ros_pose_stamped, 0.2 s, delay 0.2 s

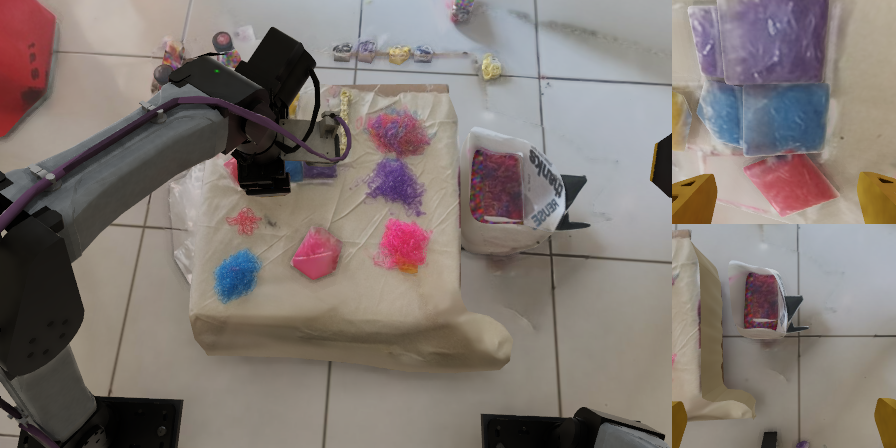R 278 -359 292, 45 -1 -89, -2 -100 0, 93. L 379 97 65, 23 -4 -97, -97 -9 -23, 67. Camera 70 -11 716, 31 2 -95, 4 -100 -1
right_pose: {position: {x: 0.2785, y: -0.3592, z: 0.2923}, orientation: {x: 0.972, y: -0.009, z: 0.234, w: 0.003}}
right_gripper: {position: 0.0930}
left_pose: {position: {x: 0.3785, y: 0.0972, z: 0.0647}, orientation: {x: -0.733, y: 0.670, z: -0.099, w: 0.063}}
left_gripper: {position: 0.0675}

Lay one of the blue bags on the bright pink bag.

right_pose: {position: {x: 0.2784, y: -0.3592, z: 0.2925}, orientation: {x: 0.972, y: -0.009, z: 0.234, w: 0.003}}
left_pose: {position: {x: 0.3818, y: 0.0932, z: 0.0580}, orientation: {x: -0.728, y: 0.676, z: -0.099, w: 0.047}}
left_gripper: {position: 0.0668}
